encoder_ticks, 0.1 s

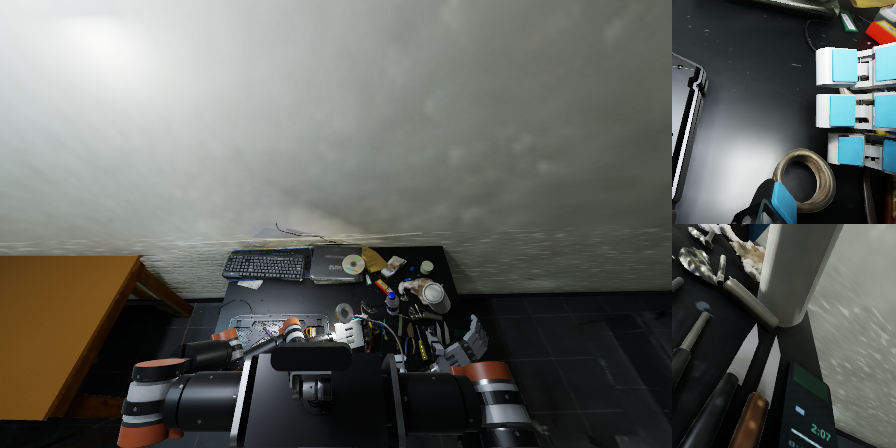R joints 85 -85 31 69 -96 -130 -31, 276 -490 110, 77 -3 -64, 3 100 0, 141, tips -102 -34 149, -164 -200 127, -135 -219 125, -105 -236 123. L joints -110 -104 -27 74 -35 -22 -125, 267 -88 40, 43 26 -87, 65 -75 9, 29, tips -99 65 136, -101 118 137, -64 117 125, -36 127 116. Camera -57 -63 1253, 63 3 -78, 1 -100 -3
3019,1079,2396,2827,955,568,1691,141,-102,-34,149,-164,-200,127,-135,-219,125,-105,-236,123,798,870,1746,2890,1649,1802,628,29,-99,65,136,-101,118,137,-64,117,125,-36,127,116

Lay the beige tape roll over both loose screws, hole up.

3019,1079,2396,2827,955,568,1691,141,-102,-34,149,-164,-200,127,-135,-219,125,-105,-237,123,811,864,1722,2929,1674,1762,620,28,-100,64,136,-101,118,137,-64,117,125,-36,127,116
